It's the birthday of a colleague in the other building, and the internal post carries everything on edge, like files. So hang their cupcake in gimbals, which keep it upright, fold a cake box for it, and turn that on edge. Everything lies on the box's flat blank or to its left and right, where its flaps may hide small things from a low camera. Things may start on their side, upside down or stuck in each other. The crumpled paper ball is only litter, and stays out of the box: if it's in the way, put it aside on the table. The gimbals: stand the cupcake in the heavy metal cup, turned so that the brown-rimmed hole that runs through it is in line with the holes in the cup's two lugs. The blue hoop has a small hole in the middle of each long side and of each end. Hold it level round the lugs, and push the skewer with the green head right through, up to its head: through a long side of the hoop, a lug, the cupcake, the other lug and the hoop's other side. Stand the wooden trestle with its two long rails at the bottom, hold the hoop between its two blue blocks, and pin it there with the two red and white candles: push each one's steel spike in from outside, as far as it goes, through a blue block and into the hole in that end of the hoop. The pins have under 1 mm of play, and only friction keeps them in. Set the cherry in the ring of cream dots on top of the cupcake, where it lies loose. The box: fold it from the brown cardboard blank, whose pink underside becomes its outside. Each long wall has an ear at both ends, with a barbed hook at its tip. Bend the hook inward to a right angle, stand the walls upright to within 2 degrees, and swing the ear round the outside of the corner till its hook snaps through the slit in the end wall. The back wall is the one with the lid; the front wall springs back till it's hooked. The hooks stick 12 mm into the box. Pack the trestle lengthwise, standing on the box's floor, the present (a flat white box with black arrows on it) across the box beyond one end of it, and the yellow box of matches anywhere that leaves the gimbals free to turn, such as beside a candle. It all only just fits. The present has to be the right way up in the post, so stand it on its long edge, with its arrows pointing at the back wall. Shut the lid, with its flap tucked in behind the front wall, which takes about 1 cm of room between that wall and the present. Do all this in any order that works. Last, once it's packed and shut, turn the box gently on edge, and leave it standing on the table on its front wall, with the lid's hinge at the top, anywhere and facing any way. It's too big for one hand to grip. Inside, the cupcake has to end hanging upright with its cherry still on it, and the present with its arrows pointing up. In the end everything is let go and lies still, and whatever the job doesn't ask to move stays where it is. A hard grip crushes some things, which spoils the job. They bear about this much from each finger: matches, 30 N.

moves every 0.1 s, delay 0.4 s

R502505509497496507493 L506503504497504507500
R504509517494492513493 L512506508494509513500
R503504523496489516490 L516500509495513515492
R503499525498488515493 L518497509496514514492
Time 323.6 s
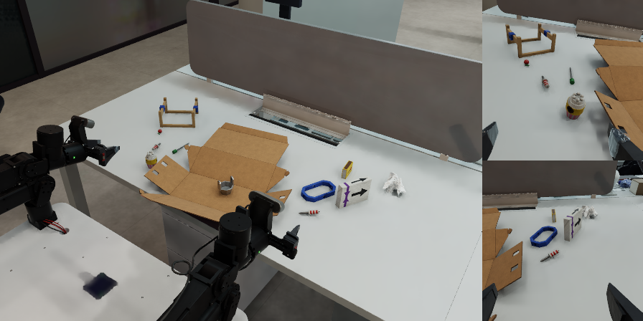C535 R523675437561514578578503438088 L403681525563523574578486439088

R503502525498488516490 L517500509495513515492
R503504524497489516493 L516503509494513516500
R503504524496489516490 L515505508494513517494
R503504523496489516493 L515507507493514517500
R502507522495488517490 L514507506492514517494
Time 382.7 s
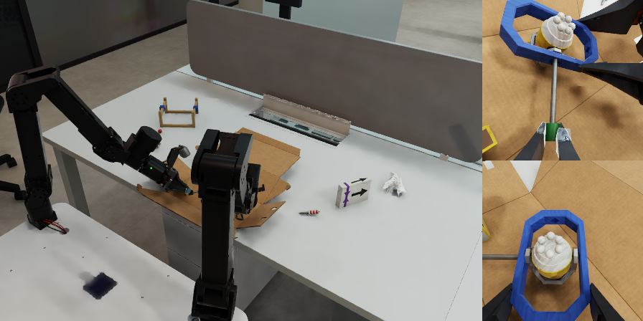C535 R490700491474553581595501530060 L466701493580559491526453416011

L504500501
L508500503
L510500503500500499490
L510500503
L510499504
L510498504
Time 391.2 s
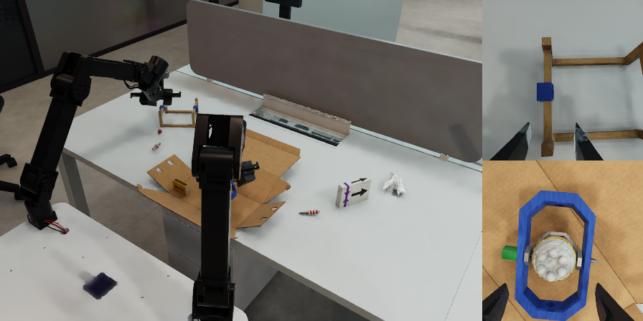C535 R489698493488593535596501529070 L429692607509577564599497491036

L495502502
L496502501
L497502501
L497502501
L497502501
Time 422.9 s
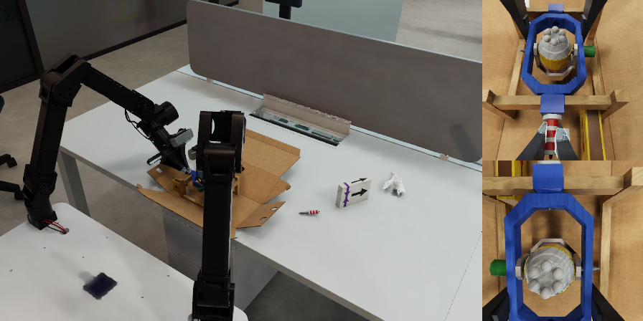C535 R482700497471593522560500580060 L462699513562561451438499421009

L505498497
L505498497
L504498497
R498499500 L503498497
R498500500 L503498497
R498500500 L503498497
R498499500 L502498497
R497499501 L502498497
R498499501 L502498497
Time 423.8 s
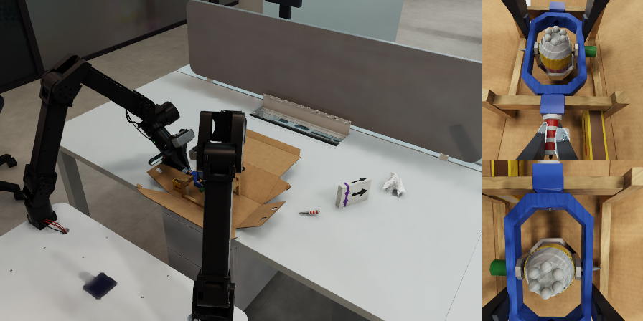C535 R483700497472593522561500579060 L463699513562561451439499421010

R498499501 L502498497
R498499500 L502498497
R498500500 L502498497
R498499501 L502498497
R498499501 L502498497
R498500500 L502499498
R498501500 L502499498
R499502500 L502499498
R499503500 L501499499
R499503500500500501514 L501499499
R499502500500500501509 L502499498
R502502499499501499505 L500500500
R505503498
R505503498
R505503498
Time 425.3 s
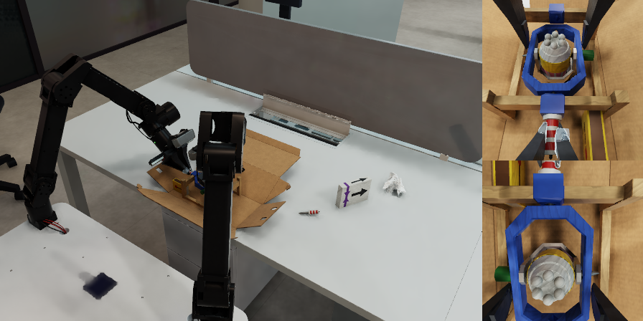C535 R481700498470593523560500580066 L464699512563560450438500421010

R504503498
R504503498
R504502498
R504502498
R508489495 L500501501
R512476492 L501501500
R514466490 L501502500501498502492
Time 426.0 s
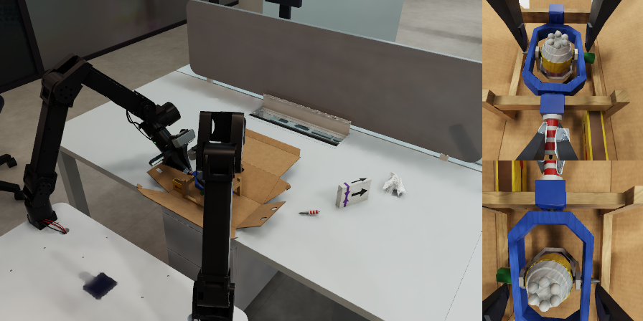C535 R481700498470592523560500580069 L464699512563560450438500422010

R516462489 L502503501501498503492
R526477487498496498460 L500503502502498503517
R535491486497492497460 L498503504502498503517
R541499485497491496473 L497504505502498503513
R528501488497493497492 L497504505502498503500
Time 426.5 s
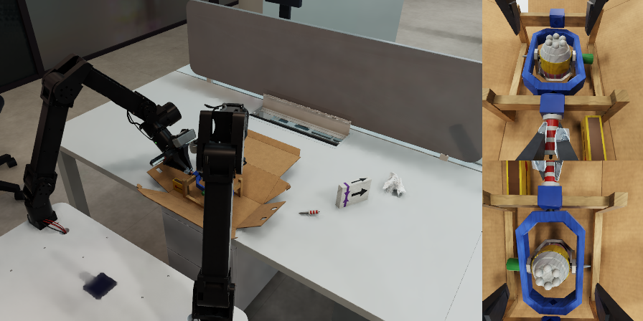C535 R484692497471593523561499579069 L465698511563558449437500422010

R528500489497492497500 L497504505502498503500
R533500488497491496500 L497504505502498503500
R541501485497490496500 L498503504502498502500
R531501487497492496500 L499502502
R529500487497492496500
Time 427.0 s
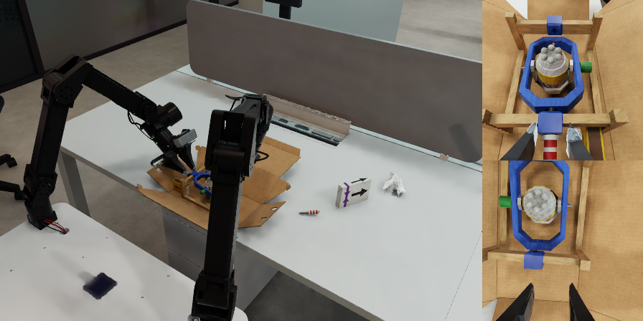C535 R497688493472594520555499584028 L466698511563558449437499422026

R533500487497491496500
R541500485496490496500
R531501486496493496500
R528501485496492496500 L497497502
R532501486497491496500 L494494504
